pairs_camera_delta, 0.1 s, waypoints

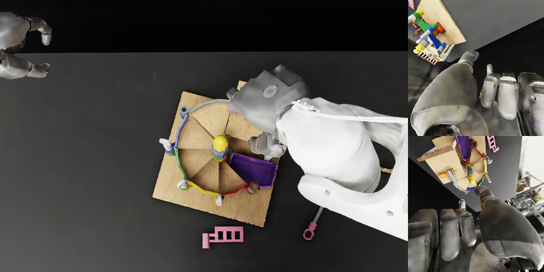R 73 -18 697, 0 20 98, 26 95 -19, 38, tips -52 -70 198, -48 -118 197, -26 -77 96, -8 -80 90, 10 -86 79. L -292 -148 826, 26 17 95, -10 -98 20, 38, tips -50 72 195, -48 119 196, -25 79 99, -6 81 93, 14 87 84. Camera 1030, 0 -20 -98

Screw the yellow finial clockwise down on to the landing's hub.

R: position x=-27 y=-12 z=+20 rotation rx=+1.3 ry=-5.7 rz=-10.4 grip=+2 thumb thumb_x=+0 thumb_y=+0 thumb_z=+0 index index_x=+0 index_y=+1 index_z=+0 ring ring_x=+0 ring_y=+0 ring_z=+0 little little_x=+0 little_y=+0 little_z=+0 | L: position x=+0 y=+0 z=+0 rotation rx=-0.1 ry=+0.2 rz=+0.2 grip=+2 thumb thumb_x=+0 thumb_y=+1 thumb_z=+0 index index_x=+0 index_y=+0 index_z=+0 middle middle_x=+0 middle_y=+0 middle_z=+0
